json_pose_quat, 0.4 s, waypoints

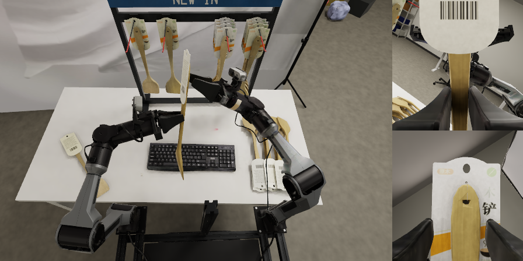R 280 27 574, 6 85 52, 84 24 -49, 49. L 219 74 484, 29 -95 6, -84 -23 50, 17. Camera -146 24 1016, 51 0 -86, 0 -100 0
{"right": {"position": [0.280, 0.027, 0.574], "rotation": [0.760, -0.442, -0.207, -0.430], "gripper": 0.049}, "left": {"position": [0.219, 0.074, 0.484], "rotation": [0.568, 0.639, -0.251, 0.454], "gripper": 0.017}}

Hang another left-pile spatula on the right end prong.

{"right": {"position": [0.282, 0.037, 0.577], "rotation": [0.754, -0.446, -0.201, -0.438], "gripper": 0.050}, "left": {"gripper": 0.000}}
